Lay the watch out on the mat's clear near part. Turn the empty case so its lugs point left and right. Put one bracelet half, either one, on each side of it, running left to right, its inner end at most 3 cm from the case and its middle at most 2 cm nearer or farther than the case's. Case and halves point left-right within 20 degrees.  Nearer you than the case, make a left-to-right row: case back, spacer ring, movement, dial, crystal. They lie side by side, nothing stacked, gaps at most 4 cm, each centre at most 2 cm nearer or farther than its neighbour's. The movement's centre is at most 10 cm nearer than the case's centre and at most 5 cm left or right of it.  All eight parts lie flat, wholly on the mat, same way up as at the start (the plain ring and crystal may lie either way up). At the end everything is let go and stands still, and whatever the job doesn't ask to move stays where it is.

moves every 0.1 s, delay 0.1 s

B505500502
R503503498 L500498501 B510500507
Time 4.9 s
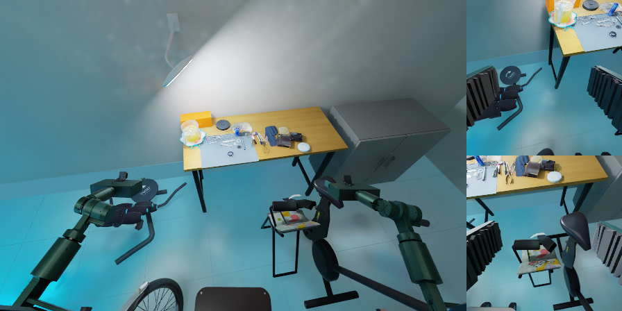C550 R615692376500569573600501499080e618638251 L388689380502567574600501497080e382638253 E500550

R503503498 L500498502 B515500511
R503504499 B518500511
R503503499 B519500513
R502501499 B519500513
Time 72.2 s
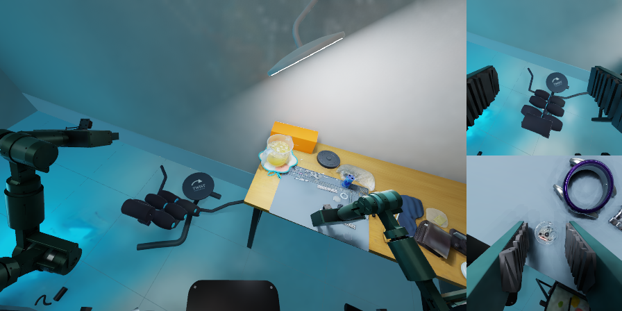C550 R594706332497597522600501510031e623642253 L391626378502567574600500497080e381634287 E500550

R500485501
R500485501
R500488500
R500494500
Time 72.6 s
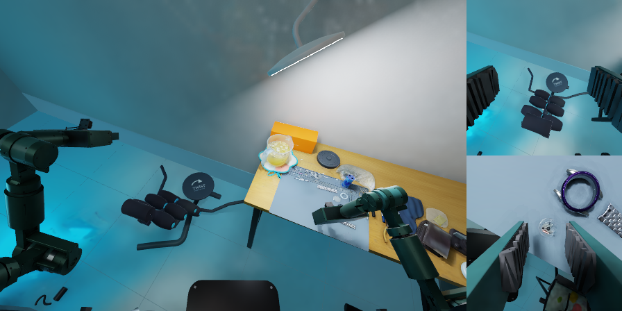C550 R594700331497598522599501510031e623642254 L391626378502567574600500497080e381634287 E500550

hold
hold
hold
R505501504500503500500e504499503
R520505514499511500500e513496513
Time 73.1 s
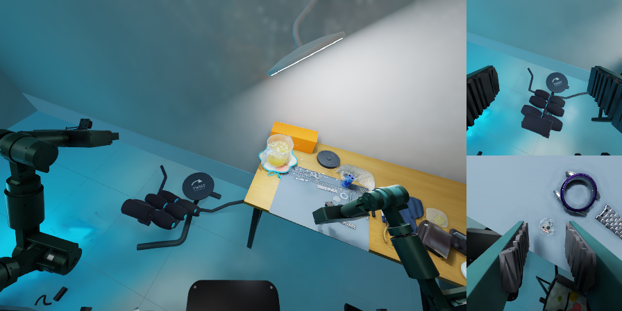C550 R594699332497598522600501509031e624642255 L391626378502567574600500497080e381634287 E500550

R537509525499520500500e524492523
R551508534500526499500e531488530
R555504536501528499500e531485531
R550499532501524500500e526485527
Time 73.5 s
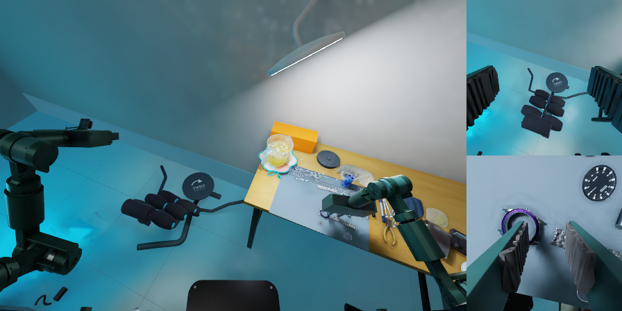C550 R610703342504598520597501477031e633639263 L391626378502567574600500497080e381634287 E500550

R533498521501515500500e517490517
R513498509501506499500e507495507
R503499502
hold
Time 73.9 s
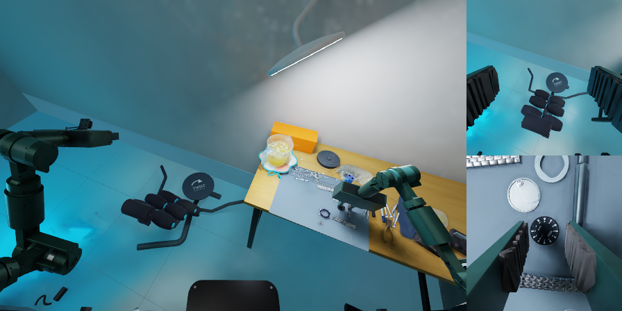C550 R622703349509598520591500459031e640635270 L391626378502567574600500497080e381634287 E500550

hold
hold
R499500500500500500507
R499500501500500500507
R499502500
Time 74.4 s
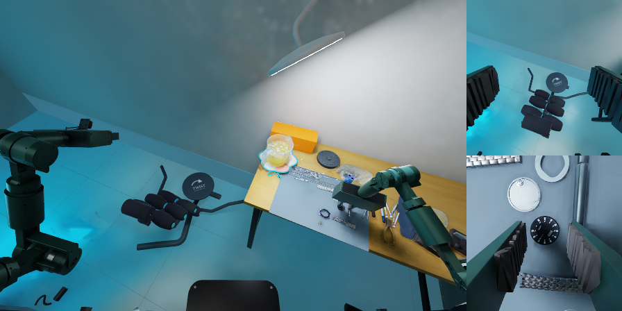C550 R622703350509598520591500459036e640635270 L391626378502567574600500497080e381634287 E500550

R500503500
R500504500
R500504500
R500503499
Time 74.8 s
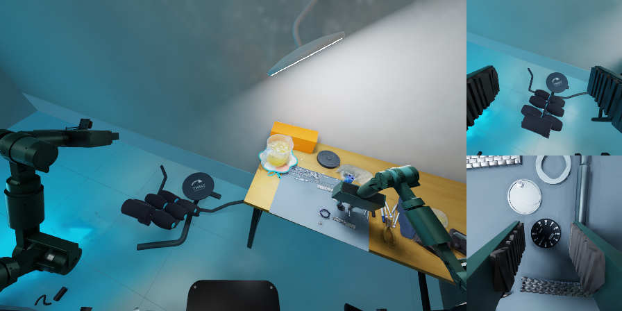C550 R622704350509597521591500459038e640636270 L391626378502567574600500497080e381634287 E500550

hold
hold
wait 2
R500502500
R499504500
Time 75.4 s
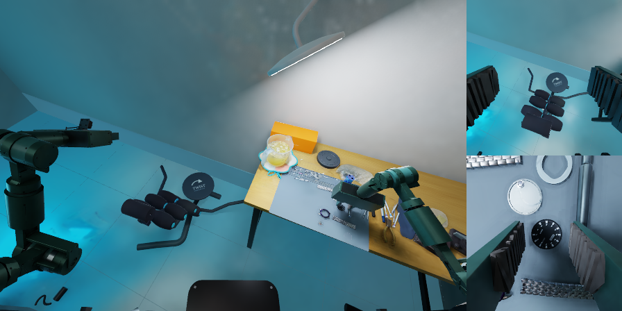C550 R622705350509597521591500459038e639636270 L391626378502567574600500497080e381634287 E500550

R500504500
R500504499
R500504499
R500504499
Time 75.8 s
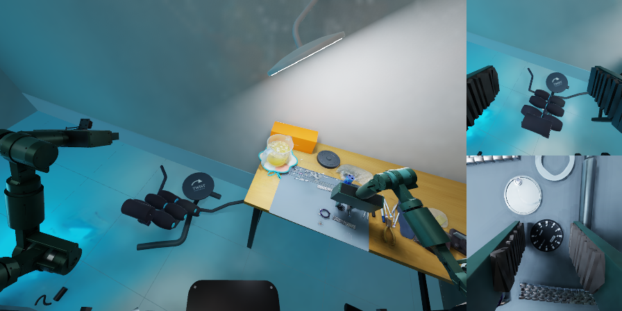C550 R622706350509597521591501459038e639636269 L391626378502567574600500497080e381634287 E500550

R500504500
R500503500
hold
hold
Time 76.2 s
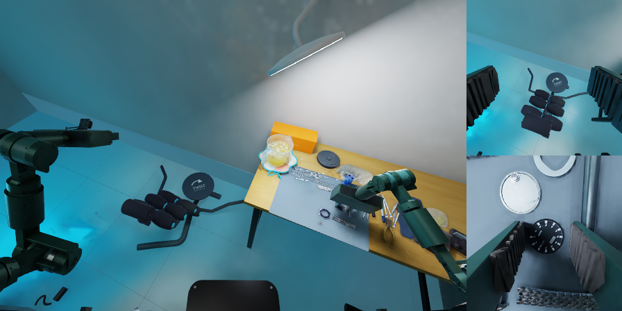C550 R622708350509597521591501458038e639636269 L391626378502567574600500497080e381634287 E500550

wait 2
R500500500500500500484
R500500500500500500484
R499500500500500500492
R499499500500500500492
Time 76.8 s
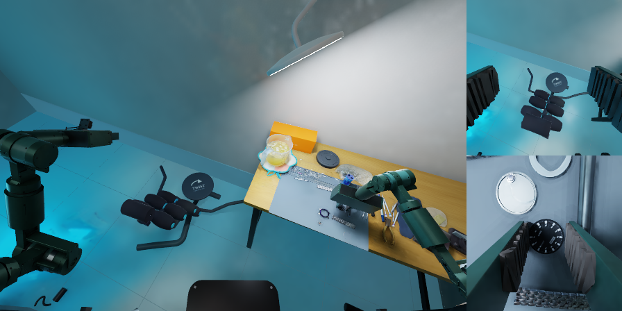C550 R622708350509597521591500458031e639636269 L391626378502567574600500497080e381634287 E500550

R500499500500500501492
R500494500
R500488500
R500485500
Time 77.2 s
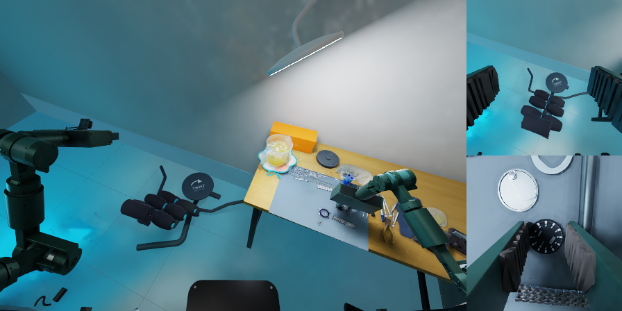C550 R621707350508598521591501459031e639636269 L391626378502567574600500497080e381634287 E500550

R500485500
R500491500
R500497501
hold
